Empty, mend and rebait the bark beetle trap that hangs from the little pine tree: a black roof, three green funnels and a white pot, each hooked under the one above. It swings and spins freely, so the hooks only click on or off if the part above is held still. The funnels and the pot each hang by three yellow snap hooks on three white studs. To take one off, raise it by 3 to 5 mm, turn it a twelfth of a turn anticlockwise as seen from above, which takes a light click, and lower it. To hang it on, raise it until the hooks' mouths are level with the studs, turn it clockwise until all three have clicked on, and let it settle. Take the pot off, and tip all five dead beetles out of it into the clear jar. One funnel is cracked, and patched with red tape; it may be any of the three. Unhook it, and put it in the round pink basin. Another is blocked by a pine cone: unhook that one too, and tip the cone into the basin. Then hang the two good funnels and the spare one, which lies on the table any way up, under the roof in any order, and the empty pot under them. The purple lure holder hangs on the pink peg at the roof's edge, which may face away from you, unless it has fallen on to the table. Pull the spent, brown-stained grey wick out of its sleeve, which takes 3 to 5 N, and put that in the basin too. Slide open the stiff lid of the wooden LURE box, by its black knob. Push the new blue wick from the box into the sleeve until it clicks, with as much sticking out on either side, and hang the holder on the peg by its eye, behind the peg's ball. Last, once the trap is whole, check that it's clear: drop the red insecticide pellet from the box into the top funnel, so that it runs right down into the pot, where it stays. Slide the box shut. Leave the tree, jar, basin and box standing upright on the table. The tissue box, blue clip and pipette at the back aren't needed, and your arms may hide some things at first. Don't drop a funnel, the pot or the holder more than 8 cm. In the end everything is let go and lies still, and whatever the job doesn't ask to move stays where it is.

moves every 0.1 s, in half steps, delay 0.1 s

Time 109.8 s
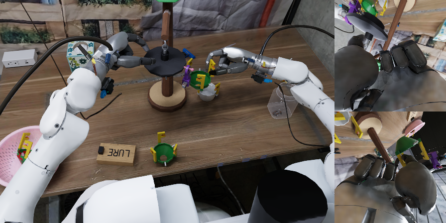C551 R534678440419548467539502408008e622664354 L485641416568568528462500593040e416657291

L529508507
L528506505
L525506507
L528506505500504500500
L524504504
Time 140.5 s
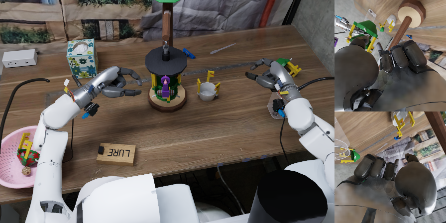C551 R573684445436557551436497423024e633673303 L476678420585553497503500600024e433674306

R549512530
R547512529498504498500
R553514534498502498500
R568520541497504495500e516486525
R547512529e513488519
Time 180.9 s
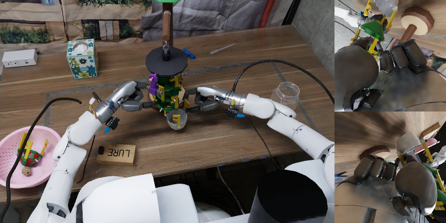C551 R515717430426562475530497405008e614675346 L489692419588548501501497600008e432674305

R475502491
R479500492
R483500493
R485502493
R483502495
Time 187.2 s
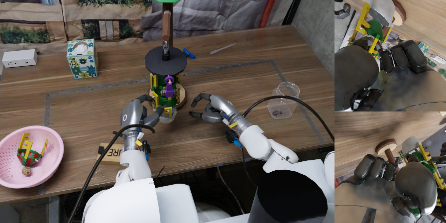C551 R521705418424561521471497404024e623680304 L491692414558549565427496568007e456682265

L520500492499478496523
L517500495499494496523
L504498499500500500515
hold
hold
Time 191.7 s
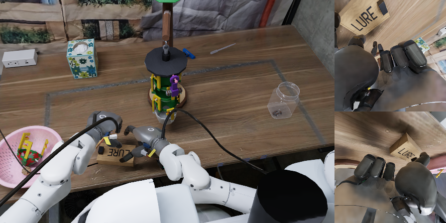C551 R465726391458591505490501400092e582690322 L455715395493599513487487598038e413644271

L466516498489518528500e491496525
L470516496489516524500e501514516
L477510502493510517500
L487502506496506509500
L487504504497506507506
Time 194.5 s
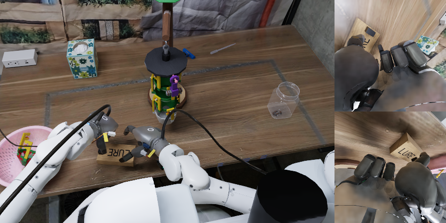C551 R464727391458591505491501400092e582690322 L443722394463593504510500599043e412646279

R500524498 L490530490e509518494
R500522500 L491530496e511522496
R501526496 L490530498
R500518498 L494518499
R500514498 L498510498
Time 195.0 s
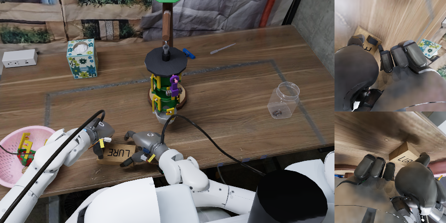C551 R464733390458591504491500400092e582690320 L440728393463593503510500600043e414649278

R500514500 L498506498
R500516498 L498506498
R500518500 L498506498
R498514500 L500506498
R500512500
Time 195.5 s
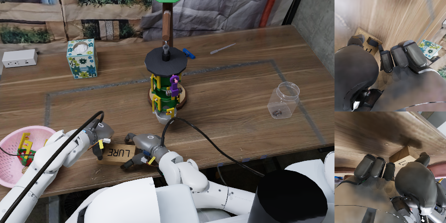C551 R464736390458591504491500400092e582690319 L439729393463593503510500600043e414649278

R500508498
R500506498
hold
R500500500500500502460 L500502498500498500460
R498500500500500502460 L500500500500498500460
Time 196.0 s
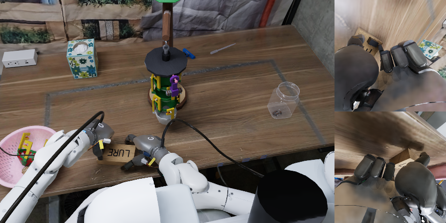C551 R464738390458591504491500400081e581690319 L439730393463593503509500600032e414650278

R500500500500500502480 L502500498498500500482
R500500498500500500484 L502502498498500500482
R500500498500498500484 L502502498500500500482
R500500498500498500484
hold
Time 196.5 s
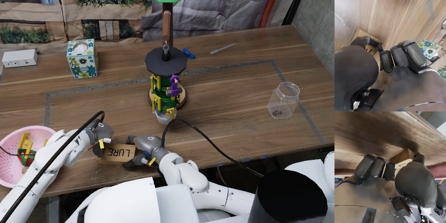C551 R465738390458591504491500400069e582690319 L439730393463593503509500600021e414650278

hold
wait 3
L490500498
L482500499
L459502501
L442502504
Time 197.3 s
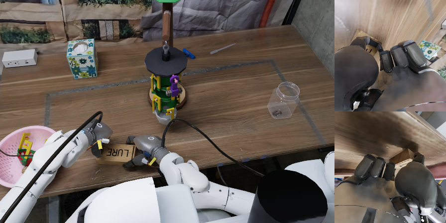C551 R465738390458591503492500400069e582690319 L437730393463593504509500600021e414649278

L430500505
L430500505
L455500504
L459500503e503508505
L459500503e503510505
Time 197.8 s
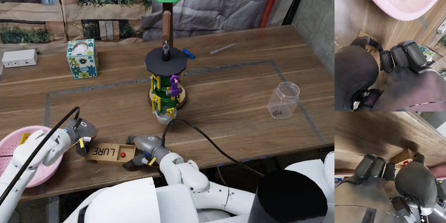C551 R465738390458591503492500400069e582690319 L425730394463593504510500600021e412645279

L455500504
L471500503
L475500503
L477500502
L475500502
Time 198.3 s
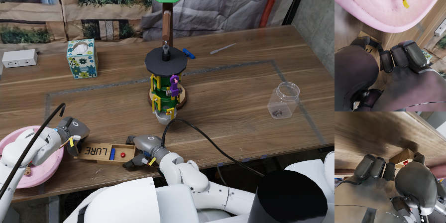C551 R465738390458591503492500400069e582690319 L418730394463593504510500600021e412646280

L479500502e503510505
L479500502e505512505
L481500503
L481500503
L485500503
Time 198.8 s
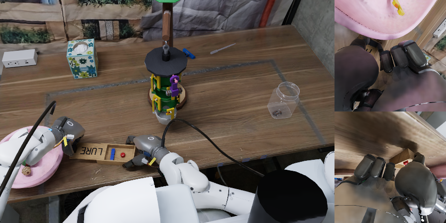C551 R464738390458591503492500400069e582690319 L414730395463593503510500600021e412647281

L489500502
L494500501
hold
hold
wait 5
R500500500500500500528 L500500502500500500527
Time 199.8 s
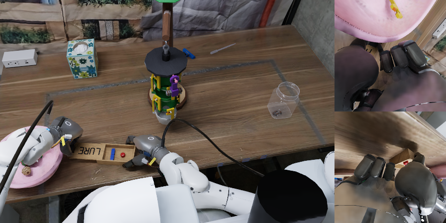C551 R464738390458591503492500400069e582690319 L413730395463593503509500600021e412647281

R500500500500500500528 L500500502500500500527
R500500500500500500519 L500500500500500500521
L504498501500500500505
L504498501
L504498501
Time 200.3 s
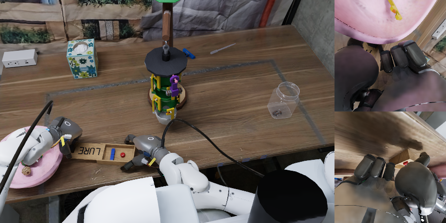C551 R464738390458591503492500400092e582690319 L412730395462593503509501600043e412647281

L506498501
L506496501
L506496501
R500470502 L518472501501502496500
R502440500 L532444502
R516416501504504509494 L546434515499502484500
R533416498507508518494 L557440523497502471500
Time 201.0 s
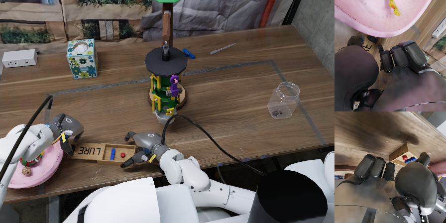C551 R465731390457590503491500400091e583690319 L416724395466594502509501600043e412646281

R550434493506510521487 L546452527497502471500
R554442492506510521490 L540460528499504473500e502516533
R554446492504508521500 L538466525499504473500e504520533
R532466494502506513500 L527476521501502482500
R535464496504506513489 L525476521501500484495
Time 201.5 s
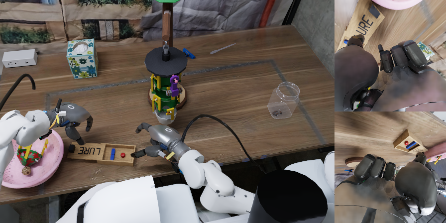C551 R476715389444582511484503401077e596690310 L427715399489599499511502599043e411647287

R543452496505508517489 L537472519498502477495
R556446496507510520500 L543466522499502473500
R533466496504506513500 L525476519501502484500
R535468498504506513491 L525478517499502484500
R543456500505508517491 L537472517498502477500
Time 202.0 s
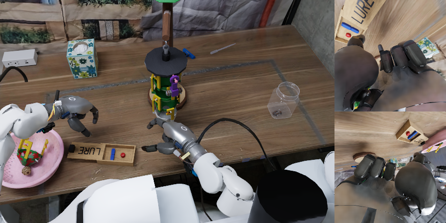C551 R485705388434573518478504402064e604688301 L433710403506600498511502599041e412649293

R555446502507510520500 L542466524499502473500
R554446504506508521493 L542466524499502471500
R555446508506510521493 L542466524499502471500
R557448511507510520500 L542466524499502473500
R555448512507510520495 L542466524499502473494
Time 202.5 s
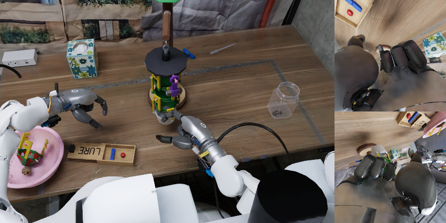C551 R497692389424559526470505405050e614683293 L443703407529596495513502599041e413652300

R556448517507510520494 L544466525499504473494
R556448518507510520500 L543468522499504473500
R555448520507510520500 L543466522499502471500
R554448524507510520500 L543466522497502471500
R554448524507510520500 L545468523497502473500
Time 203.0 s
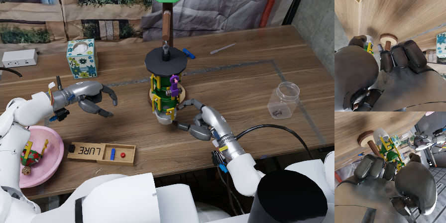C551 R509680393417543535462503407045e620678287 L453696412551586492514501599035e417656307

R536468517504506511500 L530478516501502484500
R534468516504506511492 L528478515501502484500
R541458520507508518492 L534470516498502477500
R552448526508510520500 L543466520499502471500
R534470516504506511500 L528478513499502482500
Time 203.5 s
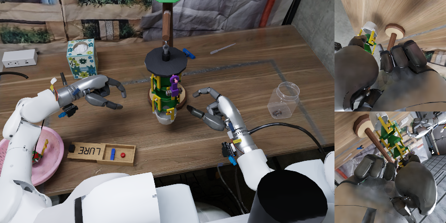C551 R519669397414528542456501410036e622676284 L461690416566575490515500599035e420659313

R534468516504506511500 L528480513499502484495
R539460518505508517500 L534472516500502480495
R543456520505508515500 L537472517500502478500
R534466516504506513500 L530478514499502482500
R519480510503504507500 L526478513499502484500
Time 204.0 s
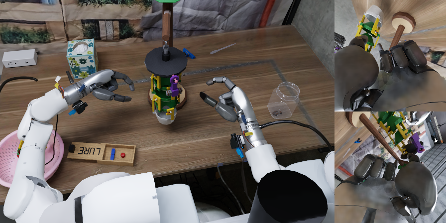C551 R528660401414517548451499413036e623675282 L468685420577562488516499599030e424663317

R507492503 L524478513499500484500
L522482510501500486500
L517484507500502488500
L515486507500502490500
L513484508501500492500
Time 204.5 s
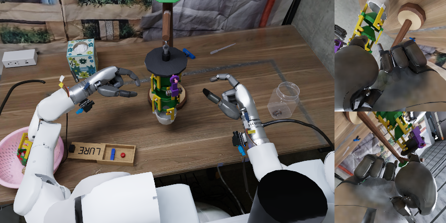C551 R529659402414515549451499413036e623675282 L473682422584553486517499599030e428665320

L513484506501500492500
L515484507500500490500
L513488505501502492500
L508492501
L502492502
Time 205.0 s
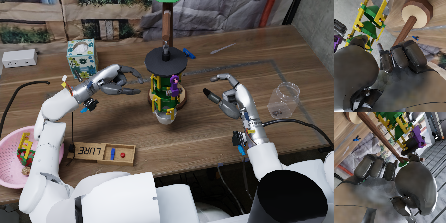C551 R530659402414515549450498413036e622675281 L475680423586548486517499599030e430666321

L502492502
L502492500
L502492500
L502492500
L502492500
L502492500
L502492500
L502494500
L502496498
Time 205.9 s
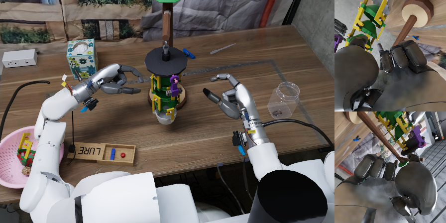C551 R530659402414515549450499413036e622675281 L475680423587548486517498598030e430666322

hold
hold
hold
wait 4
L513500494498500502500
L528500489495502503500
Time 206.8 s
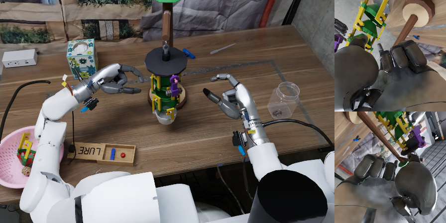C551 R530659402414515549450499413036e622675281 L476679423587548486517498598030e430666321

L525502488
L524502490
L524504492498502502500
L526504491
L522504492
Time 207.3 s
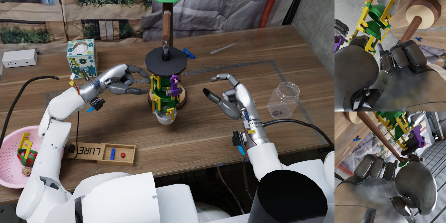C551 R530659402414515549450499413036e622675281 L482679421586549484519500598030e429667318

L520504493
L517504495
L515504495
L513504494
L511504496
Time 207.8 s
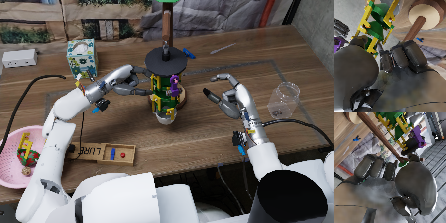C551 R530659402414515549450499413036e622675281 L486679420586549483519500598030e429668316

L509504498
L506502499
L504502499
L502502498498500502471
L500504500498500502471
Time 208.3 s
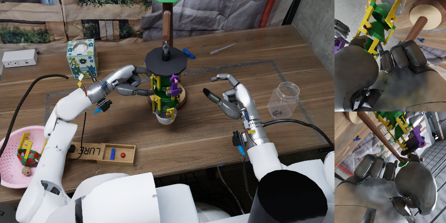C551 R530659402414515549450499413036e622675281 L487679420586549483519501598018e429668316

L500504500
L500504500
L500504500
L500504500
L500504500
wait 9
L501502492500484500496
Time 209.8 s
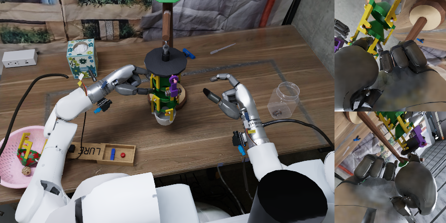C551 R530659402414515549450499413036e622675281 L487679420586549483519501598007e428668314

L501502486500468500496
L503504474500462498496
L505504471498464498496
L507504471498462498496
L505504472498462500496
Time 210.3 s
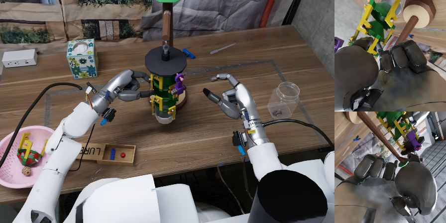C551 R530659402414515549450499413036e622675282 L487679419587549508491500600007e426669295

L509504471498462498496
L509502473498462498496
R482500507500502498500 L511502476496462497496
R465498514501506496500 L512504478496462497496
R454496516501506496500 L509504483497476495496
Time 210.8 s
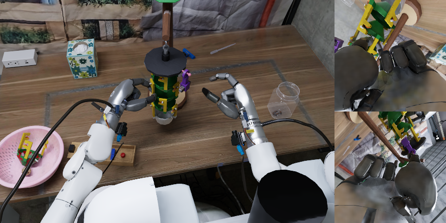C551 R528659403415516551449500414036e621676282 L488679415578550537458499591007e430670276

R452494516499506496500 L510504488497492495496
R468496508 L501502496
R470496507 L500502498
R472500511
R472500511500502498500
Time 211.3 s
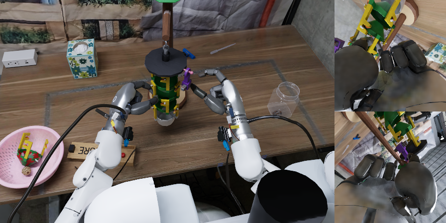C551 R520658407418518554445501416036e612682287 L489679413576549542451500587007e433672272

R476500510
R480500508
R484502507
R484502507
R484502507
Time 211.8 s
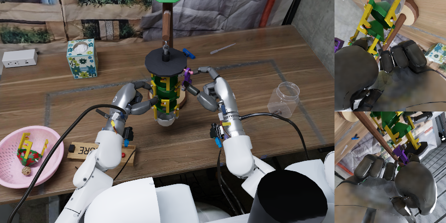C551 R516658409419519555444501417036e607685290 L490679413576549542451501587007e433672271

R487500506
R489500504
R491502502
R496502501
R498502500500498500464
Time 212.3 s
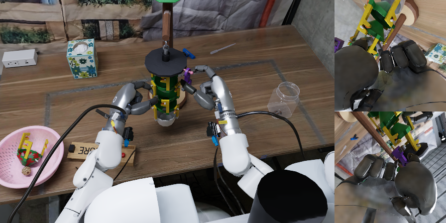C551 R514658410419519555444501417036e605686292 L490679413576549542451501587007e433672271

R498502500500498500464
R498502500500500500492
R496502497500500500492
R496502499500498500492
R496502499
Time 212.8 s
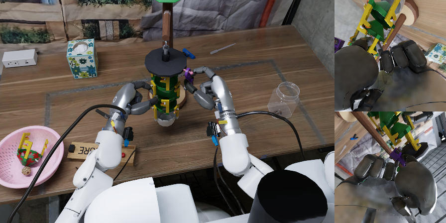C551 R514658410419518555444501417011e606686292 L490679413576549542451501587007e433672271

R496502499
R498502498
R498502498
R498502500
R498502500
R498502500
R498502500
R498502500
R498502498
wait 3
R498500498493504507492
R497498495488508512492
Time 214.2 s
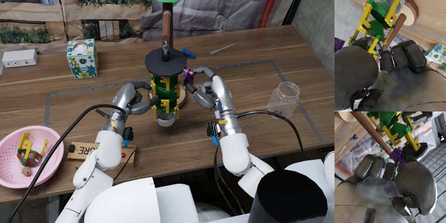C551 R514658410418518555445501417011e605686291 L490679413576549542451501587007e433672271

R497496493485510515492
R497494493487510516492
R506496491492506509492
R512496488
R518498489
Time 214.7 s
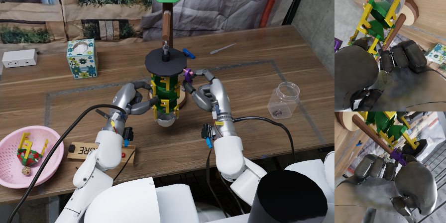C551 R514657409420516558440487421011e598686287 L490679413576549542451501587007e433672271

R520498490
R524498490 L500500500500500500523
R525502488 L500502500500500500523
R530502483 L500502500500502500515
R536496480 L502490500
